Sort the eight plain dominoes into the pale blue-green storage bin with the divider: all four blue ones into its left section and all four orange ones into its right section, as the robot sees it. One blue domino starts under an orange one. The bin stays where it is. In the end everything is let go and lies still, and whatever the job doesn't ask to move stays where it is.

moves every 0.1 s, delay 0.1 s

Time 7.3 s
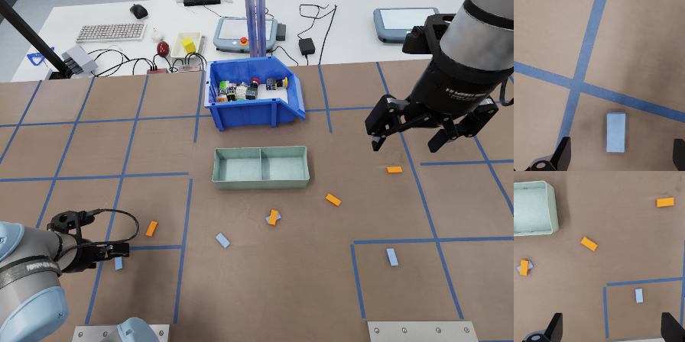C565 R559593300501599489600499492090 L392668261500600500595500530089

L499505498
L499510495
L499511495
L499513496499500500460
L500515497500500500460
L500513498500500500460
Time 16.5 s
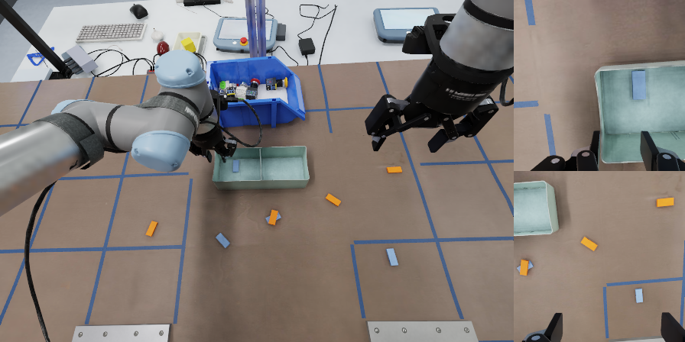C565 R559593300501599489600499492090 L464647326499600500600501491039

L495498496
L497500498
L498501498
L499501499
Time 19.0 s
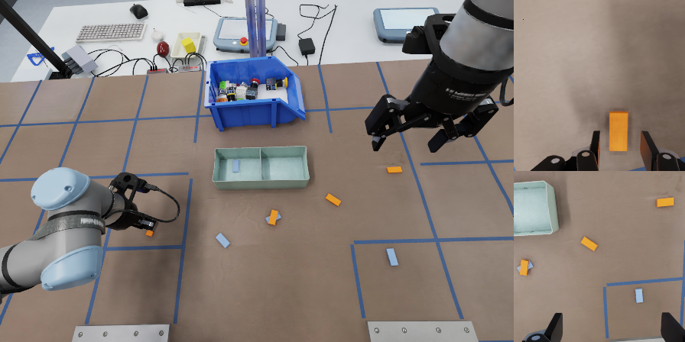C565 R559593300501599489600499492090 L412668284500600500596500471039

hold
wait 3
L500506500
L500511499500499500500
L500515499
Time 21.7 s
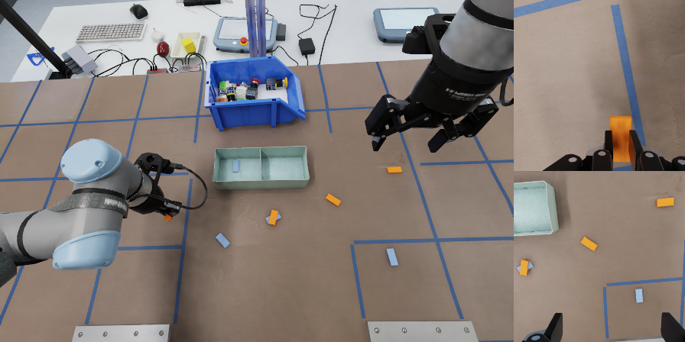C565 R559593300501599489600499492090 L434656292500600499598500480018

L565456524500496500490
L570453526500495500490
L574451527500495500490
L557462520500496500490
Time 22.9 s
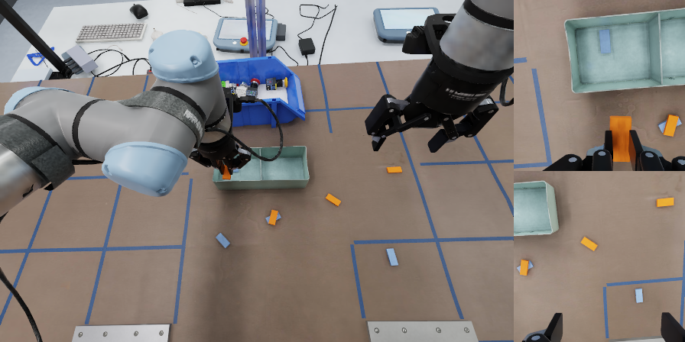C565 R559593300501599489600499492090 L480626310500600499600500492018

L563458522500495500490
L566456524500495500490
L560460521500495500490
L554464519500496500490
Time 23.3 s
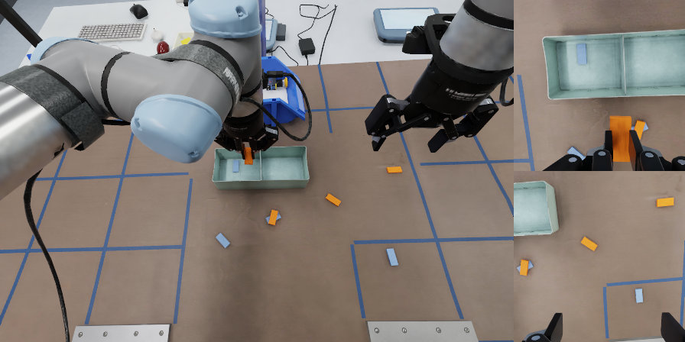C565 R559593300501599489600499492090 L494616315500600499600500496018

L541472514500497500490
L531479510
L520486506
L512492503
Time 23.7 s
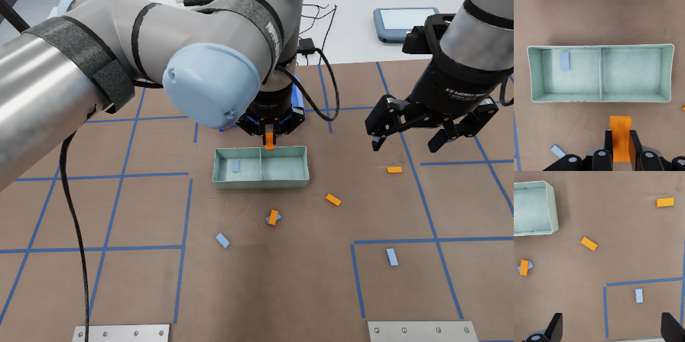C565 R559593300501599489600499492090 L504610319500600499600500499018

L506495501
L503497500
L502498500
L501498499
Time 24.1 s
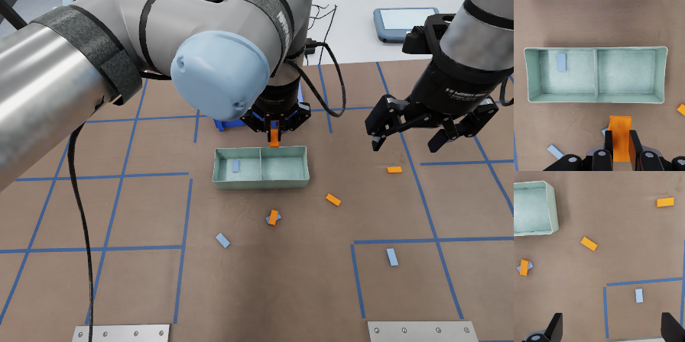C565 R559593300501599489600499492090 L505609319500600499600500499018

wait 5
L504513506
L512547520
L523596536
L530645546
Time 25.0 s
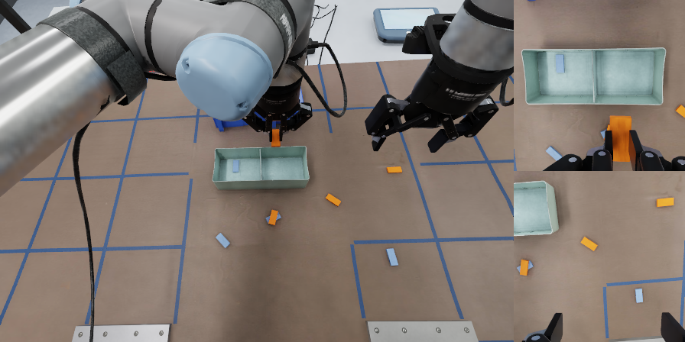C565 R559593300501599489600499492090 L507615322500600500600500499018

L525628538
L517597526
L516609521500499500490
L514619517
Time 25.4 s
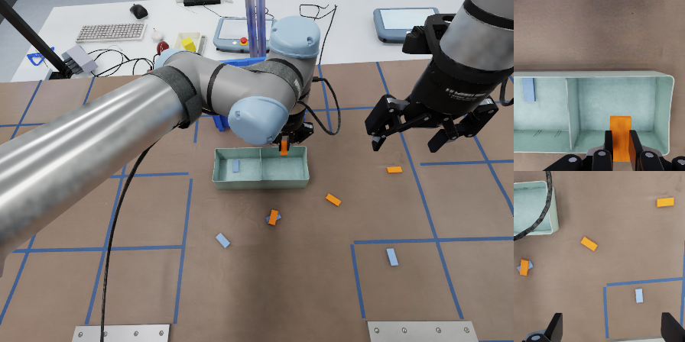C565 R559593300501599489600499492090 L513643331500600500600500498018

L511600513
L509589509
L505559504
L503537502
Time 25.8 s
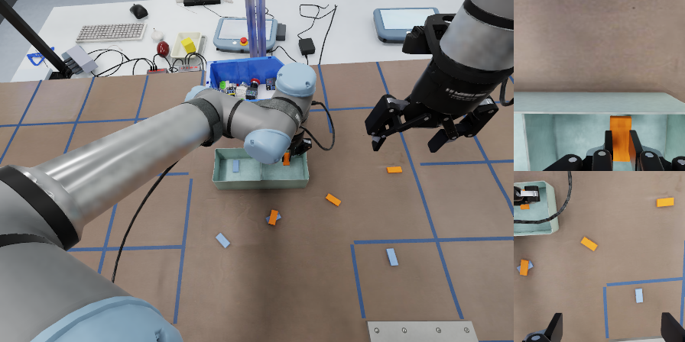C565 R559593300501599489600499492090 L516665334500600500600500499018

L501522500
L500512499
L500507499
L499505499
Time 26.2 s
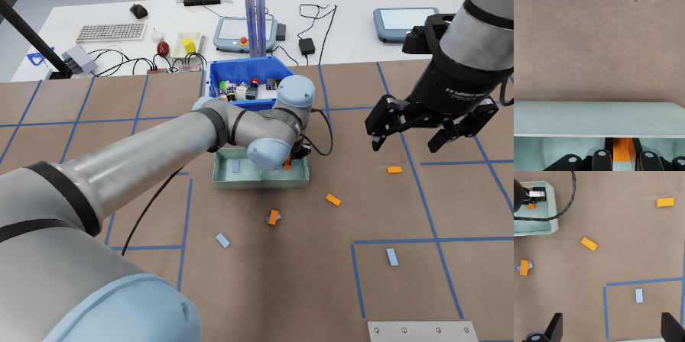C565 R559593300501599489600499492090 L516671334500600500600500499018

L499503499
L499502500
hold
hold
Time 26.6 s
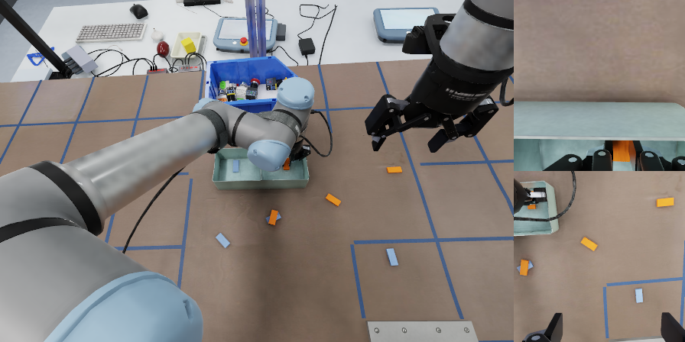C565 R559593300501599489600499492090 L516672334500600500600500499018

hold
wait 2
L500499500500500500514
L500499500500500500510
L501499500500500500510
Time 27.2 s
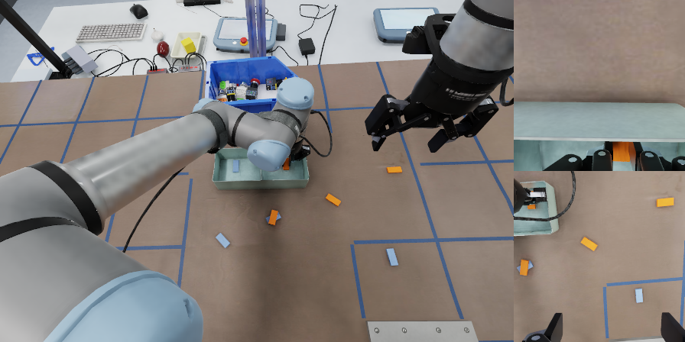C565 R559593300501599489600499492090 L516672334500600500600500499018

L501499500500500500510
L500486499500500500509
L499473498
L491454488
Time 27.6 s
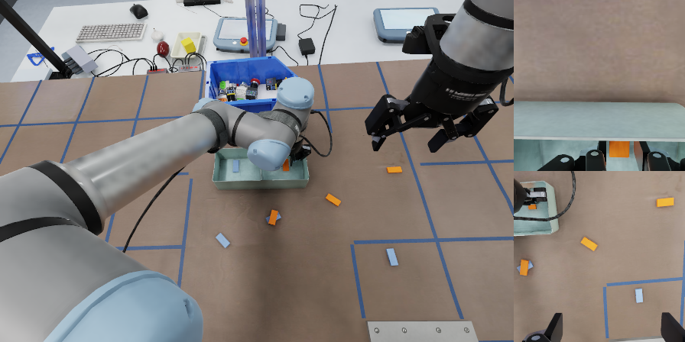C565 R559593300501599489600499492090 L516671334500600499600500499028

L483438479
L471435465501493500512
L461437454500487500512
L456443447500481500512
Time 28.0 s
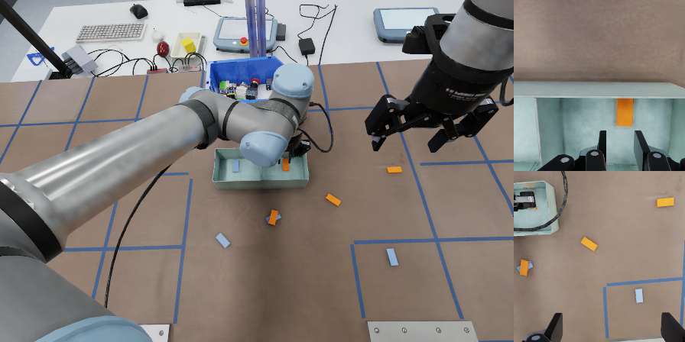C565 R559593300501599489600499492090 L512657328500600500600500502028

L453448444500477500512
L457457448500477500500
L462463453500478500500
L471473464500482500500
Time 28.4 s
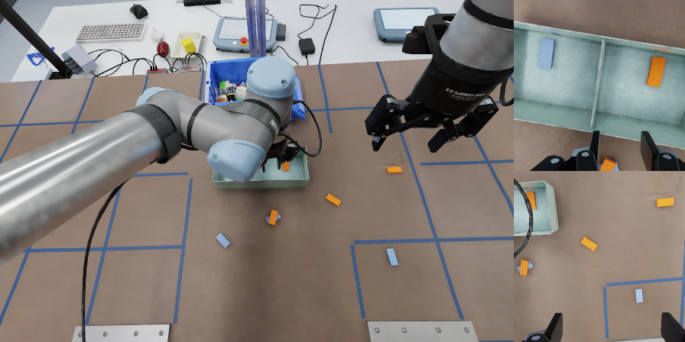C565 R559593300501599489600499492090 L501645316500600500598500520040

L478480473500486500500
L486488483500491500500
L492493490500494500500
L496497494500497500500
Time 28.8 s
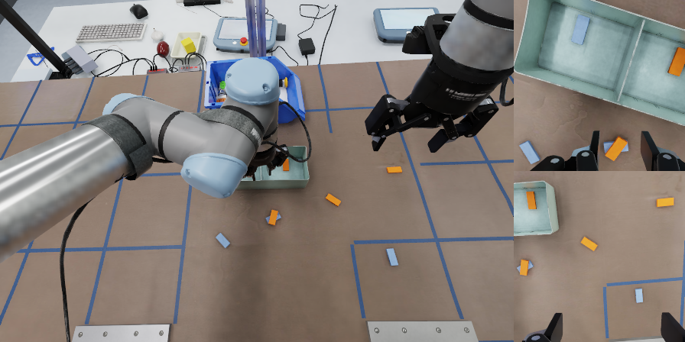C565 R559593300501599489600499492090 L496640310500600500595500531040

L498499497
L499500498
hold
hold
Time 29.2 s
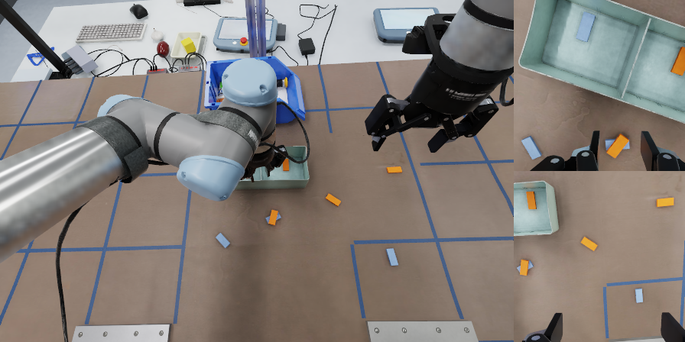C565 R559593300501599489600499492090 L495640309500600500595500532040

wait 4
L497503498500498500500
L487513490500495500500
L474527477500489500500
L459542461500483500500
L447555445500477500500
L439563431500473500500
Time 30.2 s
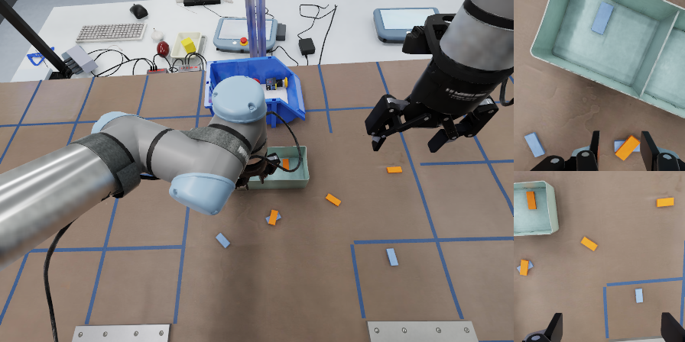C565 R559593300501599489600499492090 L490645304500600500592500540040

L436565421500471500500
L438561418500472500500
L446553423500475500500
L458540438500481500500
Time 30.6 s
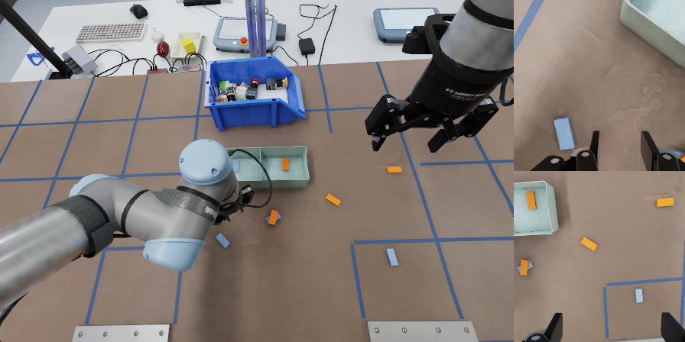C565 R559593300501599489600499492090 L473662285500600500579500562040

L473526457500487500500
L484515474500492500500
L492508486500496500500
L496504494
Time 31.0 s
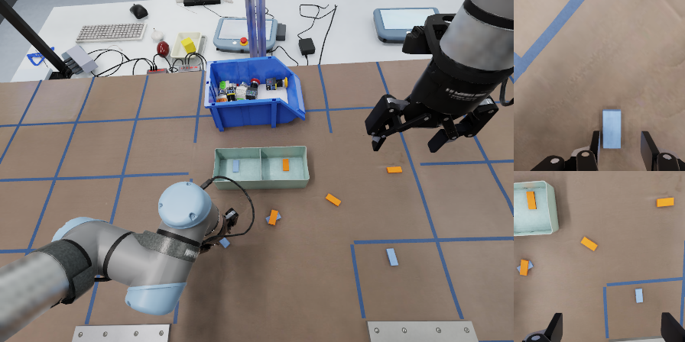C565 R559593300501599489600499492090 L467668275500600500572500570040

L498502497
hold
hold
hold
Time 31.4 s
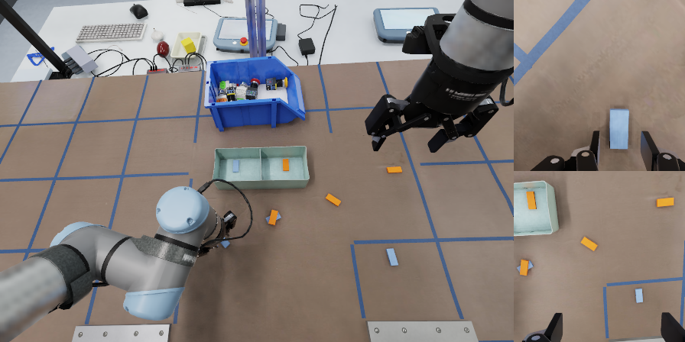C565 R559593300501599489600499492090 L466669274500600500571500570040

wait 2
L501505501
L501510501
L501515501
L500518500
L500515499
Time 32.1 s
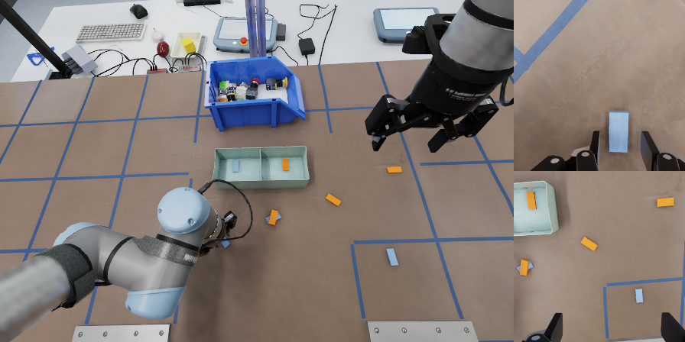C565 R559593300501599489600499492090 L467671274500600500571500570040

L500512499
L500508499
L500505499
L500503499500500500460
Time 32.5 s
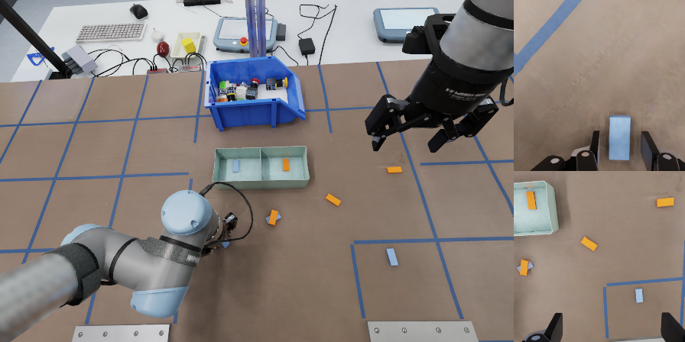C565 R559593300501599489600499492090 L467673274500600500571500570040

L500502499500500500460
L500502499500500500460
hold
L501495502500502500470
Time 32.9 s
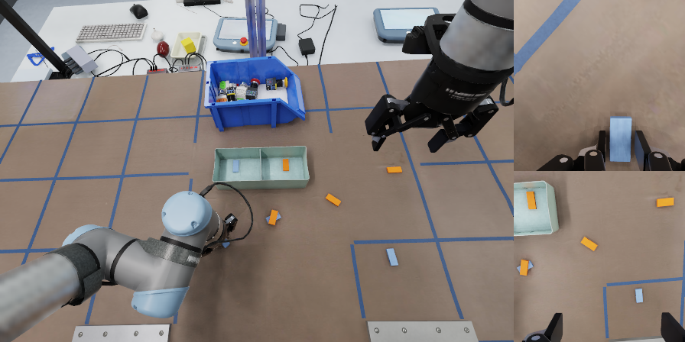C565 R559593300501599489600499492090 L466674274500600500571500570018

L501489504500505500481
L504477518500512500481
L507465532500518500481
L510457550500523500490
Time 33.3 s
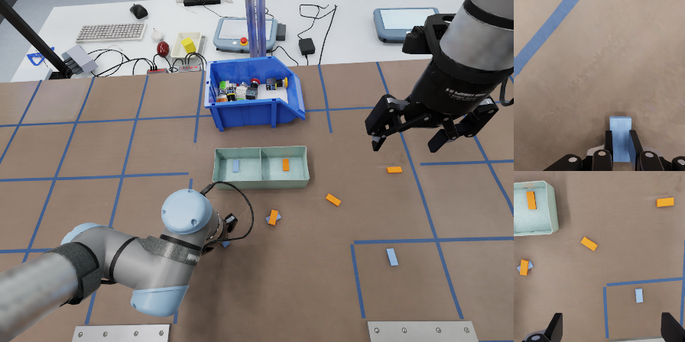C565 R559593300501599489600499492090 L467671276500600500575500566018

L512451563500526500490
L514448572500528500490
L511460557500522500490
L511460560500522500490
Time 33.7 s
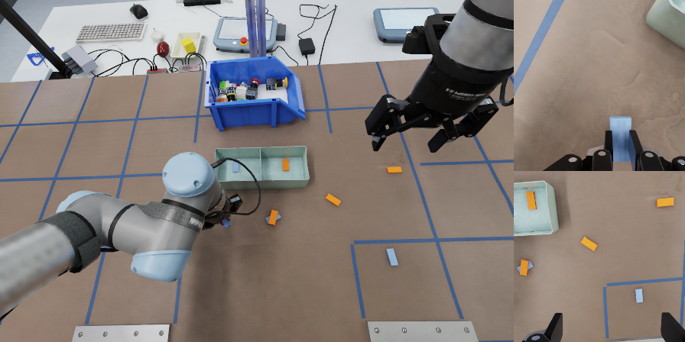C565 R559593300501599489600499492090 L470660291500600500588500548018

L512459563500523500490
L513455570500525500490
L514453573500527500490
L514452574500528500490
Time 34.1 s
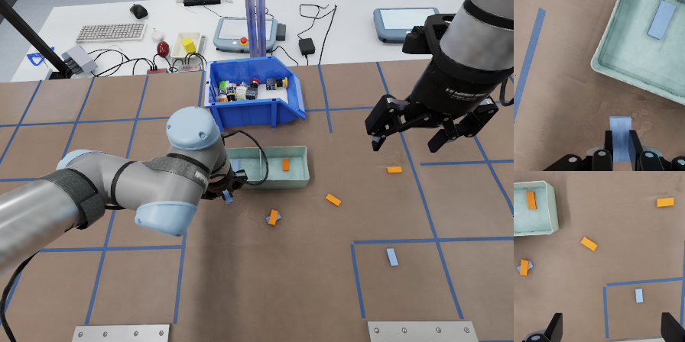C565 R559593300501599489600499492090 L473651306500600500595500531018

L512457566500527500490
L511462559500526500490
L508471545500521500490
L506478533500516500490
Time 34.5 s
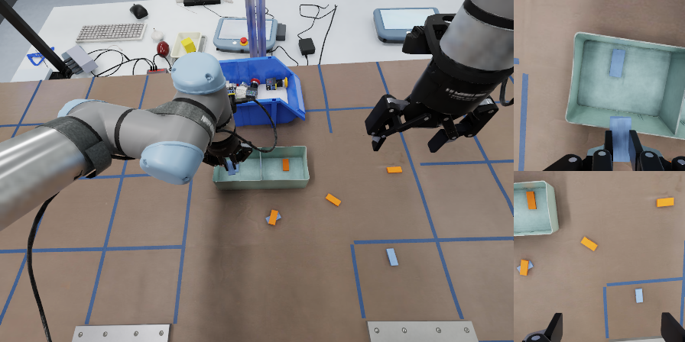C565 R559593300501599489600499492090 L476641321500600500600500509018

L503486521500511500490
L501491513500506500490
L500495507500503500490
L500497504
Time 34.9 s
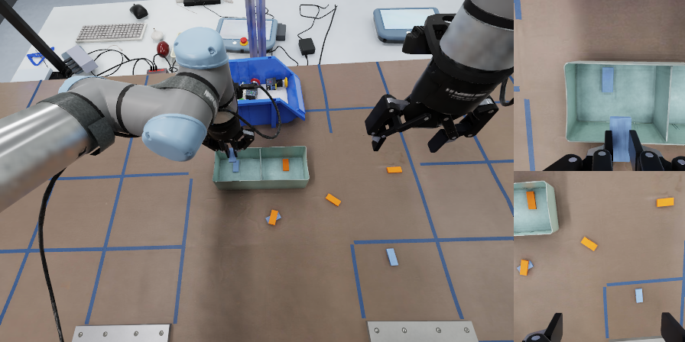C565 R559593300501599489600499492090 L477638326500600500600500500018

L500498502
L500498501
L499498501
hold
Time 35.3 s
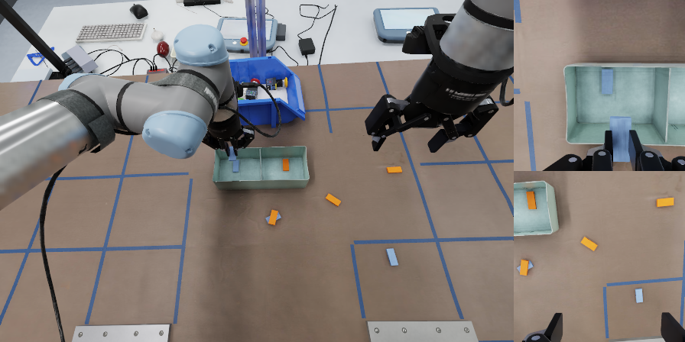C565 R559593300501599489600499492090 L477638327500600499600500500018

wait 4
L503520507
L509566519
L513613528
L512605524
L511603519
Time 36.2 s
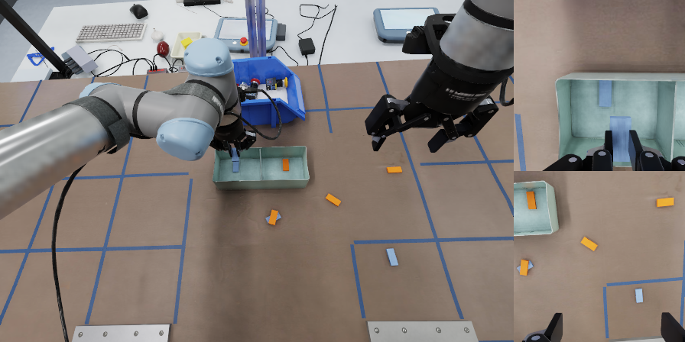C565 R559593300501599489600499492090 L479649331500600500600500500018

L507571510
L504547505
L502527501
L501515500
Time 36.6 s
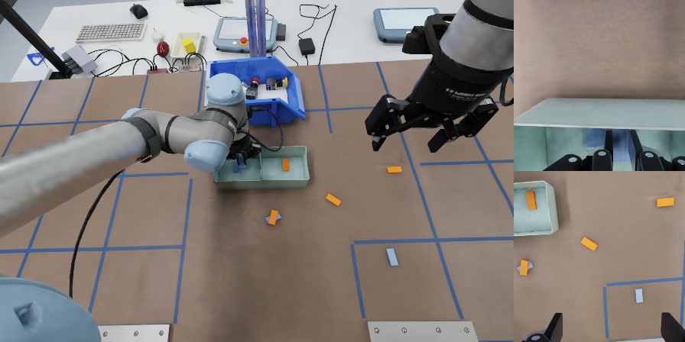C565 R559593300501599489600499492090 L481669335500600500600500500018

L501508499
L501505499
L501503499
L501501499
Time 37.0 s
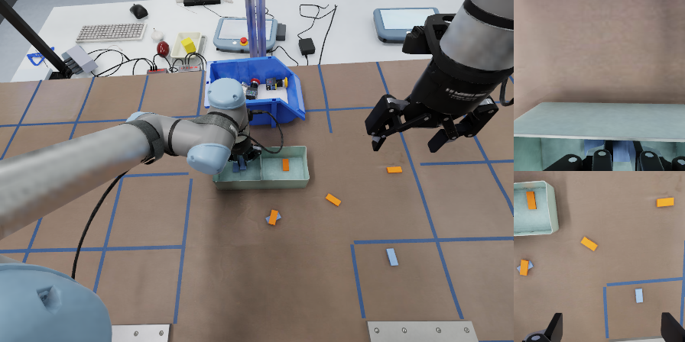C565 R559593300501599489600499492090 L481671335500600500600500500018

hold
hold
hold
hold
L499499500500500500514
